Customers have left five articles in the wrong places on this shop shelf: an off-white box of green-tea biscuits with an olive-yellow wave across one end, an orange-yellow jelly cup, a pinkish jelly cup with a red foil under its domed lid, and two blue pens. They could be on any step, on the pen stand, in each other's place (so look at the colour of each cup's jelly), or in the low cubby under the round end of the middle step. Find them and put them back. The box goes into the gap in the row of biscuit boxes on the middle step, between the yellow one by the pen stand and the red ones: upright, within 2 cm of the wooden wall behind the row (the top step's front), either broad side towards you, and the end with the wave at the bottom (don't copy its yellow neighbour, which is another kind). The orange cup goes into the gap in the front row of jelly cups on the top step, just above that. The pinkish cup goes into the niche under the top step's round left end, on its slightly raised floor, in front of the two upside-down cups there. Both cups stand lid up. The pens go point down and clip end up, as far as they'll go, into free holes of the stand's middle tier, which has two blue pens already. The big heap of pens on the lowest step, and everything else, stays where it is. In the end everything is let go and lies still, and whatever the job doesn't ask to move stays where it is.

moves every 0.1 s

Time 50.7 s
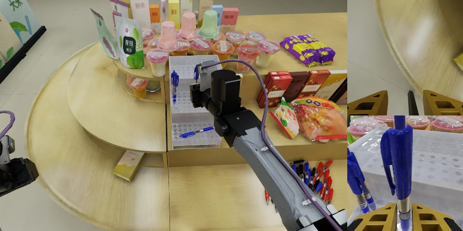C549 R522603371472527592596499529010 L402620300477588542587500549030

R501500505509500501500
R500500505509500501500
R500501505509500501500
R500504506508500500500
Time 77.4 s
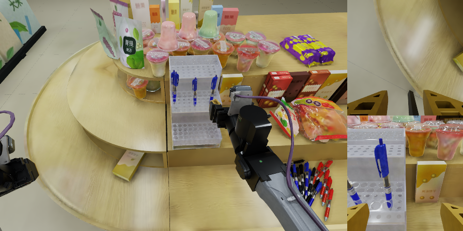C549 R548605356499511599600500501073 L402620300477588542587500549030

R543499539493501499513
R540503548493499499500
R536509554493497499500
R533510558493497500500
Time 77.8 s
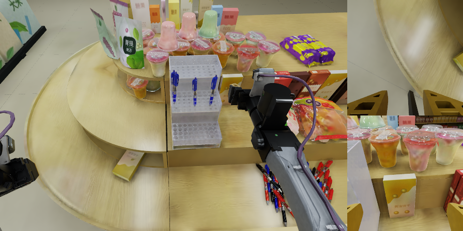C549 R567602371506513599600501494079 L402620300477588542587500549030

R525511560494496500500
R519512559495496500500
R510511551496495500500
R504510545497496500500
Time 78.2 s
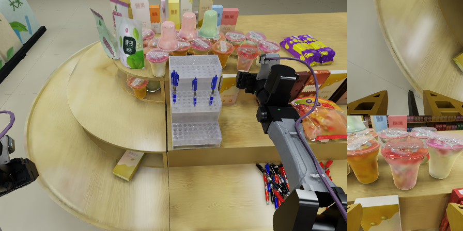C549 R576602389507514599600501493079 L402620300477588542587500549030

R501505533498497500500
R501502526499499499500
R500504517
R499506514
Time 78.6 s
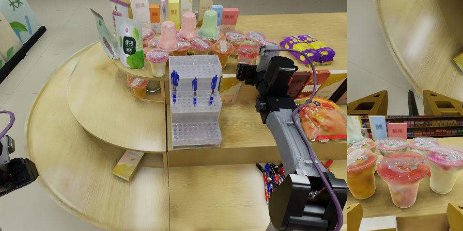C549 R576598395506510599600501494079 L402620300477588542587500549030

R499512511496500500500
R499516510495500500500
R499525509493499500500
R498532509491499500500
R498531508492499500500
R499531508492499500500
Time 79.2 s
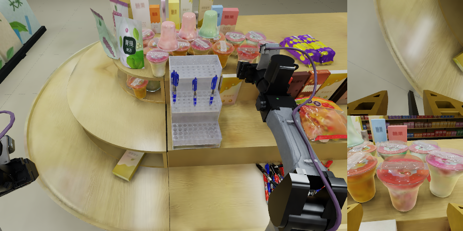C549 R577598396506510599600500494079 L402620300477588542587500549030

R498531508492499500500
R498530508492499500500
R499529508492499500500
R498529508492499500500
R499529508492499500500
R499529508492500500500
R499529508492500500500
R499529508492499500500
R498529508492499500500
R498529508492499500500
R498529508492499500500
R500500500500500500500
hold
hold
hold
hold
R500500500
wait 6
R499514508496498500500
R497527517491495499500
R498535526490495499500
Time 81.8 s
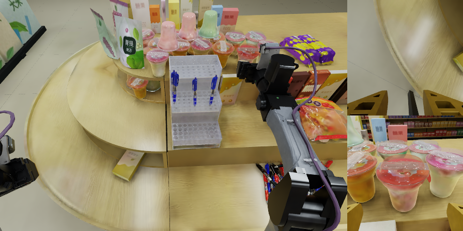C549 R577598397506510599600500494079 L402620300477588542587500549030

R498543534488494500500
R496546532488495500500
R494540528490495500500
R494529520493496500500
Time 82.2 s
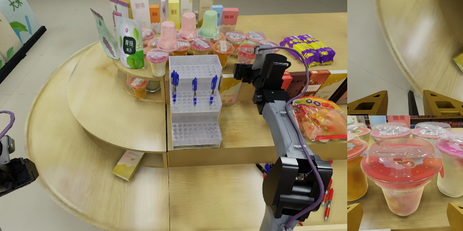C549 R577607406503517598600500497079 L402620300477588542587500549030

R493520515496497500500
R493516511496497500500
R493516509496497500500
R496508505499499500500
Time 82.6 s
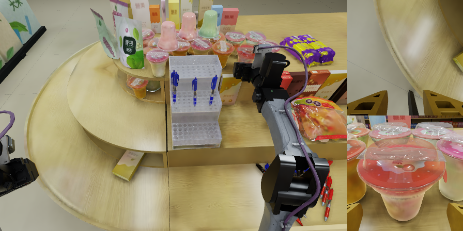C549 R577607407503517599600500497079 L402620300477588542587500549030

R499501501500500501500
R498502501
R498502501
R498503501
R498503501
R498503501
R498503501
R498503501
R498502501
R498502501
R499502501
R498502501
R498503501
R498503501
R498512508497500501500
R497522515494501502500
R497524524494501502500
R497528531494500502500
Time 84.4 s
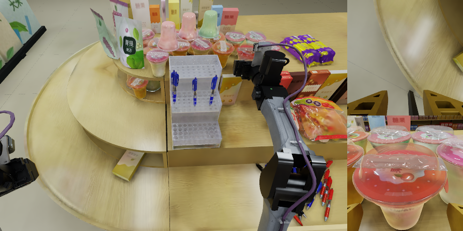C549 R578606411503516599600500497079 L402620300477588542587500549030

R497529529494501502500
R496527524494501502500
R495521517495500502500
R494515513496500501500
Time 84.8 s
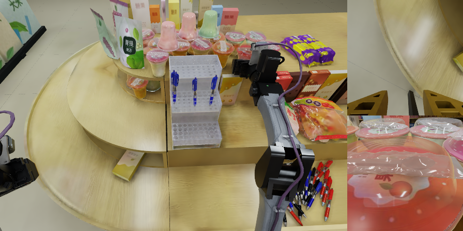C549 R579609417503517599600500497079 L402620300477588542587500549030

R494515509496500501500
R494516507495500501500
R494518506495500501500
R495518506495500501500
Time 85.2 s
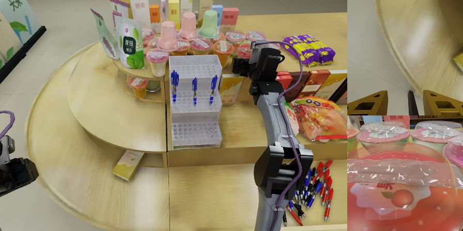C549 R579609418503517599600500497079 L402620300477588542587500549030

R496510504498500501500
R497500501500500500500
R497500501
R497501502
R497501502
R497501502
R497501502
R497501501
R497501501
R497501502
R497501501
R497501501
R497501502
R497501501
R497501501
R497501502
R497501502
R499500501
R500501500
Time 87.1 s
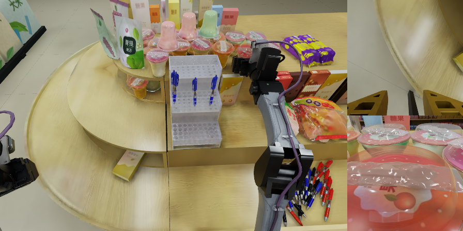C549 R578608418503516599600500497079 L402620300477588542587500549030

R500502500500500500491
R500502500500500500491
R500502500500500500482
R500502500499500500482
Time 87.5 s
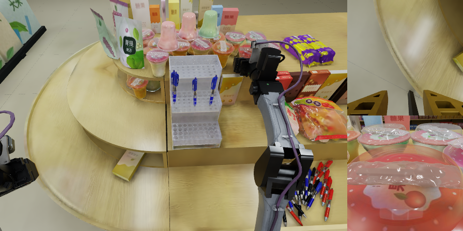C549 R578608418503516599600500497068 L402620300477588542587500549030

R500502500499500500482
R500502500500500500491
R500502500500500500491
R500502500499500500491
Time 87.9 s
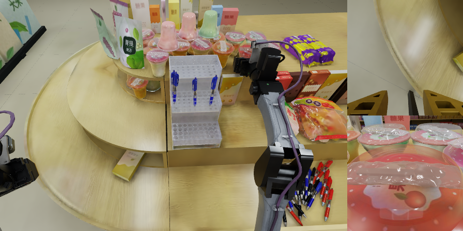C549 R578608418503516599600500497068 L402620300477588542587500549030

R500502500
hold
R500502500
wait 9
R499472491506499499490
R497442483513498499490
R497438480512498498490
R497433477511498498490
R499434472511498498490
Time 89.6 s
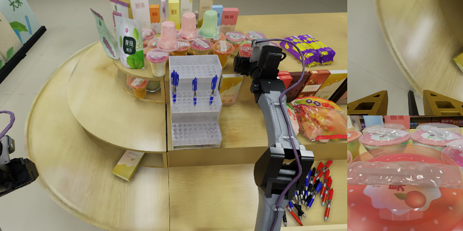C549 R578606416503518598600500497068 L402620300477588542587500549030

R501437468511497498490
R504435461514497497490
R507432456518498496490
R509437452518499496490
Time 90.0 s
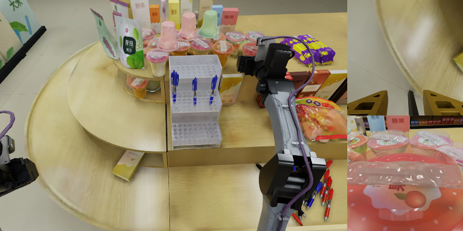C549 R579601408502520598600501497068 L402620300477588542587500549030

R508439450519499496490
R508445448519501496490
R510450447520503496490
R509461444520505497490
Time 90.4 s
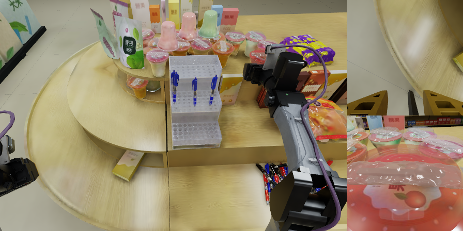C549 R581601393505519598600501495068 L402620300477588542587500549030

R509469442520507498490
R505484438519508499490
R503493435519509499490
R504502437520511499490
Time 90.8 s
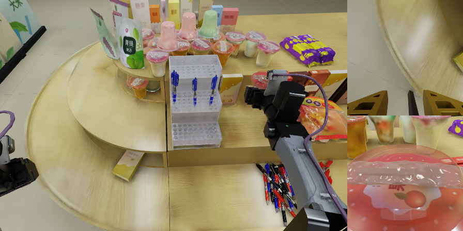C549 R581611376509521597600501490068 L402620300477588542587500549030

R504506441520511499490
R505505453521510499490
R504505462521509499490
R503507479519507499490
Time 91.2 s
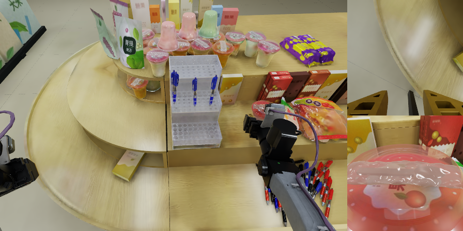C549 R582633358520522596598500480068 L402620300477588542587500549030

R503511491516505499490
R503500501516504499490
R504495506516503499490
R502491507516502499490
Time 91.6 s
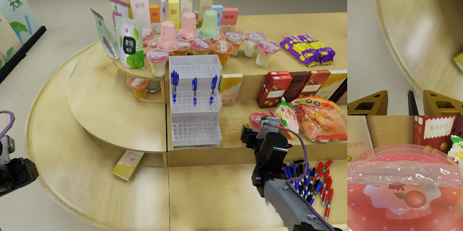C549 R583644357523521595597500477068 L402620300477588542587500549030

R501489505515501499490
R500486503514501499490
R500488501512500499490
R500494499508500500490
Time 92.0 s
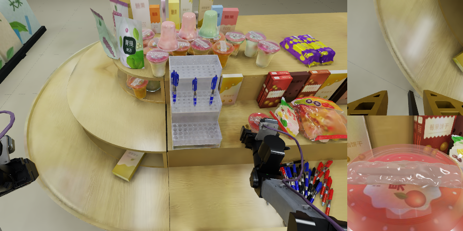C549 R583646358523517596597500476068 L402620300477588542587500549030

R499500498504500501490
R499507497501500501490
R499513496499500501490
R499508497
R500502499500500500490
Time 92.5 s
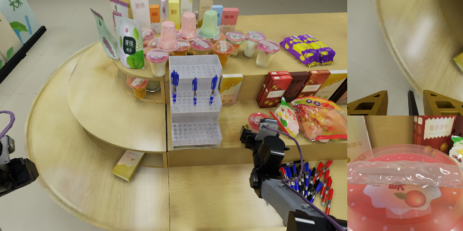C549 R583646358523516596597500476068 L402620300477588542587500549030

R500502499
R500502499
R500502499
R500502499
R500502499
R500502499
R500502499
R499502499
R499502499
R500502499
R500502499
R500502499
R499502499
R500501499
R500500500
R500501500500500500527
R500500500500500500527
R500501500500500500518
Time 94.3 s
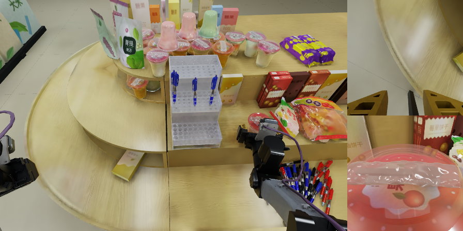C549 R583646358523516596597500476092 L402620300477588542587500549030

hold
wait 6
R497506490497500501500 L503498514506503501509
R495511479494500501500 L506496528512506502509
R493512468494501502500 L511497545518511503527
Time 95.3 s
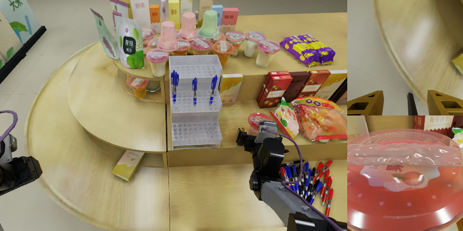C549 R583649355523520595597500476093 L403621303478586545588499547044

R492506462495501502500 L518494556522514504523
R491501459496501502500 L526493567526518505531
R491501458495501502500 L531491575530520505520
R488493459494498500500 L535495582531521504510
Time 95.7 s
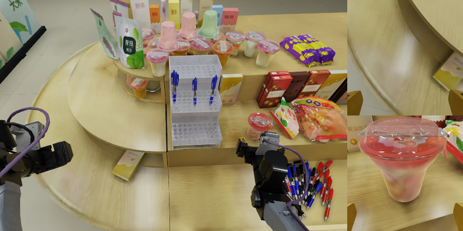C549 R580647343523522595597500477093 L413625321487577563596493528080

R485485461493495499500 L536496586532521503500
R485484463487494499500 L539493586534521504500
R486488464481494500500 L540491585536521504500
R486488468475492500500 L542492583536520503500
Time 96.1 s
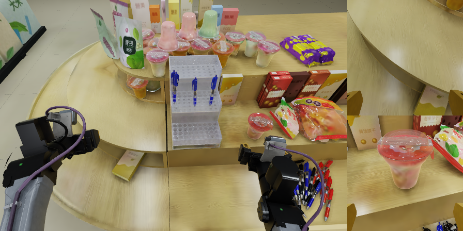C549 R577639333521529593598499478093 L427631343503559581600491503080

R486491468470491501500 L543491580536519503500
R485493467465490502500 L545490576535518503500
R485494464462490502500 L545489571535518502500
R486494464461489503500 L544486569535516502500
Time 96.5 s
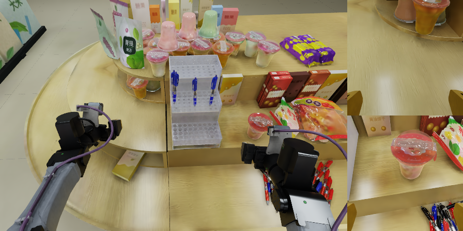C549 R574629328515548586599496485093 L440635362517540590599493485080

R487495462461490503500 L544483568534515502500
R488496463463490503500 L537487563529510502500
R489494462466491503500 L531488559525506501500
R490494465470492503500 L521482552521503501500
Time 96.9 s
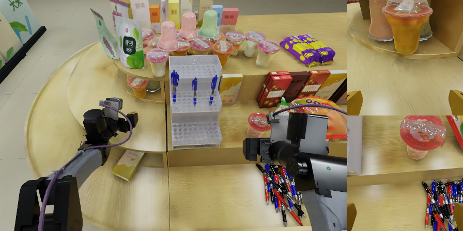C549 R572622323507575566600495495093 L453643383529522593596498470080

R491495468473493504500 L514481547518501500500
R493497471478494504500 L509483536512500500500
R493497474482495504500 L506489528506499499500
R494498477487496503500 L505493519504499499500
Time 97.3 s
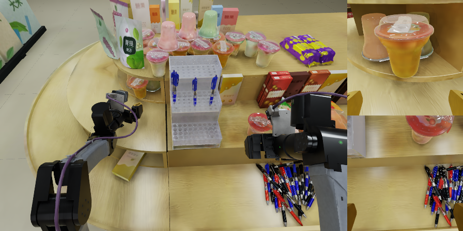C549 R571619320503586552600497499093 L456640393531514594595501469080

R494497481491497502500 L505496515503499499500
R495499483494498502500 L503502511
R496499486496498502500 L502505509
R496499488497498502500 L502503507
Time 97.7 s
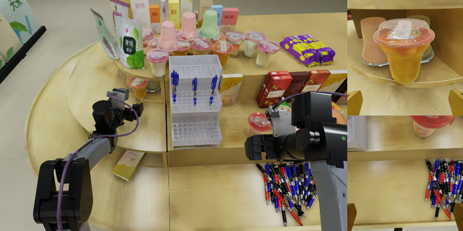C549 R570619318502588548600498500093 L457640395531513594595501468080

R496498490497498502500 L502502507
R497497494499498501500 L502501507
R498497499501498501500 L502501507
R498497499 L502501507
R498497499 L502501507
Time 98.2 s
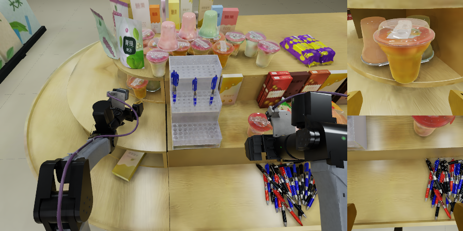C549 R570619318502588548600498500093 L457640395531513594595501469080

R498497499 L502501507
R498497499 L502500506
R498497499 L501498504
R498497499 L500494502
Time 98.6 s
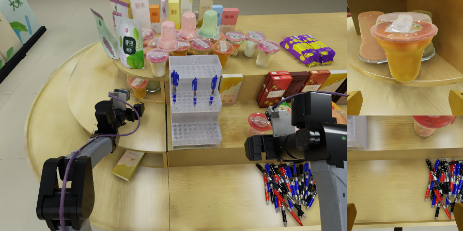C549 R570619318502588548600498500093 L458642396531514594595500469080

R498497499 L500493501
R498497499 L500493501
R498497499 L500493501
R499497499 L500493501
R499497499 L500493501
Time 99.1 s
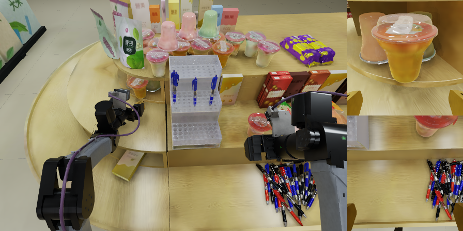C549 R570619318501588548600499501093 L457642396530514594595500469080

R500497498 L501494501
R500498498 L500495501
R500498498 L501495501
R501498498 L502504507497500500500
R501498498 L503513512494499500500
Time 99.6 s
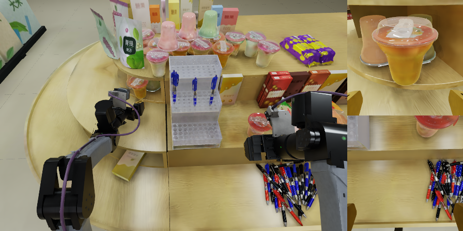C549 R570619318500588548600499502093 L457641397530513594595500470080

R501498498 L507516524493499500500
R500498498 L510521531492499500500
R500498498 L511522535493500500500
R500498498 L510520534494500500500
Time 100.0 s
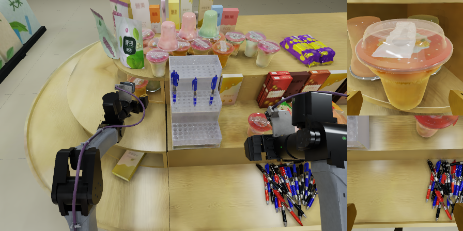C549 R570619318500588548600499502093 L461642408530514594595500469080

R500498498 L507517527495500500500
R500498498 L505515521495499500500
R500498498 L504513513495499500500
R500498498 L503511509496500500500
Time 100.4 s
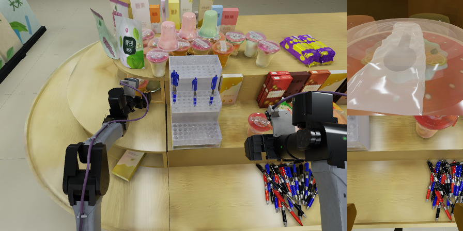C549 R570619318500587549600499502093 L463644415530514594595500470080

L502511505496500500500
L501512502495500500500
R500500498 L500507500498500500500
R500501498 L500500500501500500500
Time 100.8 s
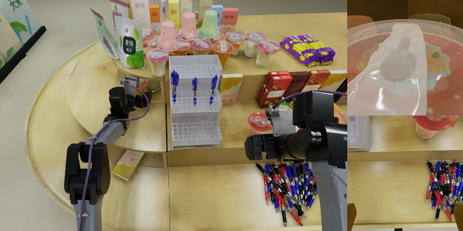C549 R570618318501587549600499501093 L464644416530514594595500470080

R500501498
R500501498
R500501498
R500501498
R499501498
R499501498 L500502500
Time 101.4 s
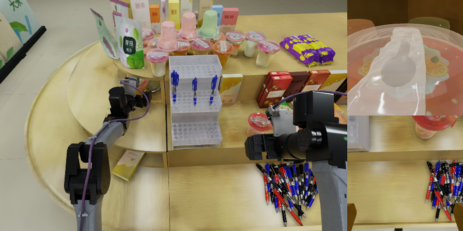C549 R570618318501587549600499501093 L464643416530513595595501470080

R499501498 L500503500
R499501498 L500504500
R499501498 L500504500
R499501498 L500505500
R499501498 L500505500
L500504500
L500504500
L500504500
L500504500
L500504500
L500504500
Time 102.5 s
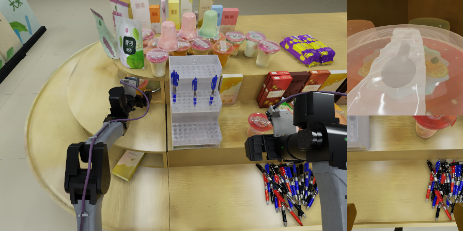C549 R570618318501587549600499501093 L464643416530512595595501470080

L500501500
L500498500500500500500
L500498500500500500491
L500498500500500500491
